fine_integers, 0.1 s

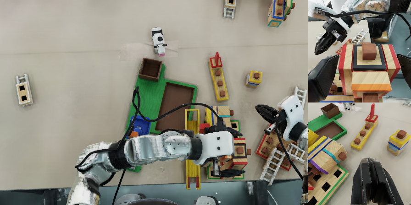R 325 -275 82, 67 59 -45, 59 -79 -15, 2. L 196 -189 172, -4 -94 -34, -100 3 3, 79. Camera 78 5 928, 31 -1 -95, -2 -100 0
32523,-27534,8181,-22561,-6385,-13046,159,19552,-18926,17190,14415,-14614,9787,7949

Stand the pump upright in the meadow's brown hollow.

32542,-27549,8192,-22563,-6385,-13035,295,19544,-19012,17381,14386,-14641,9846,7989
